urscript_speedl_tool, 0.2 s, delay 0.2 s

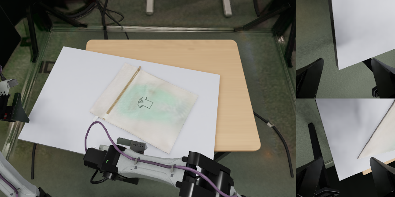R -21 829 170, 15 92 35, 20 -38 90, 87. L -506 826 330, 48 86 15, 87 -45 -19, 87. Camera 893, 1 89 45, 100 -1 0

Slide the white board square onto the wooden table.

speedl(in_tool([0.001, 0.000, 0.003, 0.02, 0.01, -0.02]), a=5) # right
rq_move(0) # right
speedl(in_tool([0.000, -0.003, 0.001, 0.00, 0.00, 0.00]), a=5) # left
rq_move(0) # left
